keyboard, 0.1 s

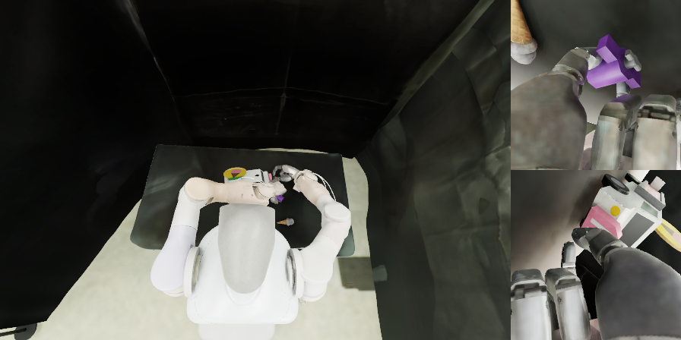R 132 1188 538, -78 62 -10, -2 -19 -98, 6, tips -39 -90 193, -38 -101 192, -22 -78 98, -3 -80 91, 16 -86 80. L 155 1166 396, 10 99 -6, 53 0 85, 30, tips -44 78 196, -43 118 196, -25 79 97, -3 80 94, 15 86 83. Camera 1219, 2 90 44, 100 -2 0

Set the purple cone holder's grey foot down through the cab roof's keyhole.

L> a1 r1 w1 x21
